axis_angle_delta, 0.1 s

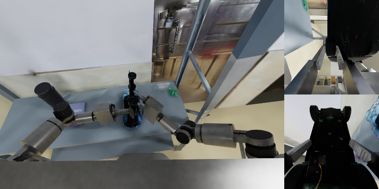R 452 35 244, 69 72 4, -1 7 -100, 78. L 396 79 200, 15 -99 0, 2 0 100, 21. Base. Camera 83 1 826, 55 0 -83, -1 -100 -1

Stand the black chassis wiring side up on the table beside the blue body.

right position: 0.2 0.1 0.0; gripper: 7.8
left position: 0.0 0.0 0.0; rotation: 0.39 0.92 0.09 0.1; gripper: 0.0
base: 0.0 0.0 0.0
